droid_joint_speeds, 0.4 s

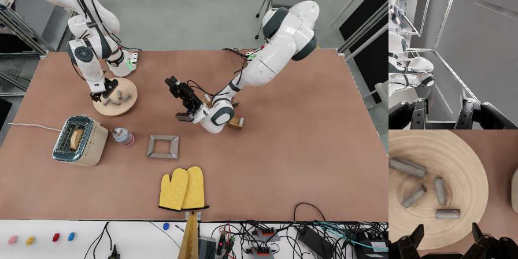R joints 10 -23 -9 -172 -36 142 -35, 290 -555 106, -1 -31 -95, 93 -35 10, 85. L joints -20 51 -23 -91 -109 73 47, 408 -80 403, -36 -63 69, 37 58 72, 49. Camera 828 28 931, -35 -1 -94, 0 100 -1

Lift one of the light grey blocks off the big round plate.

[0.00, 0.05, -0.02, 0.00, -0.05, 0.05, 0.04, 0.05, -0.04, 0.11, -0.02, 0.13, -0.01, -0.03, 0.01, 0.45]
